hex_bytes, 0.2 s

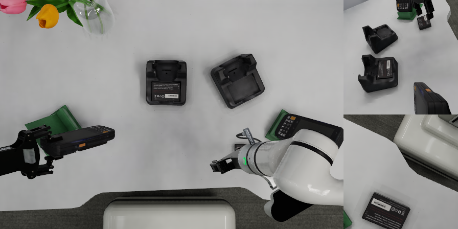R 130 787 -17, -16 99 -1, -88 -15 -46, 57. L -232 702 5, 66 71 24, -2 33 -94, 32. Camera 878, 0 99 10, 100 0 0

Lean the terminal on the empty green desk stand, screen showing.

84C74D8638818564081367067BF6F781D71DB9CFFF
